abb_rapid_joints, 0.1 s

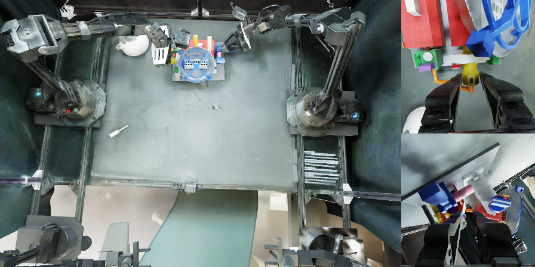R joints -60 23 28 83 64 -102, 239 -101 78, -30 85 -42, -85 -4 53, 14. L joints 31 7 21 -12 51 34, 174 111 89, -5 -26 -97, -100 -3 6, 26. Camera -291 -28 1016, 18 0 -98, 4 -100 0
T_ROB_R: MoveAbsJ [-59.7,23.3,28.5,83.1,64.2,-101.7], vmax, fine, tool0;
T_ROB_R: g_MoveTo 13.7;
T_ROB_L: MoveAbsJ [30.6,7.1,20.6,-11.8,51.2,34.3], vmax, fine, tool0;
T_ROB_L: g_MoveTo 25.8;

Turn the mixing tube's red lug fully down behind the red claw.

T_ROB_R: g_MoveTo 14.4;
T_ROB_L: MoveAbsJ [30.9,7.4,20.1,-12.2,51.5,34.6], vmax, fine, tool0;
T_ROB_L: g_MoveTo 39.3;
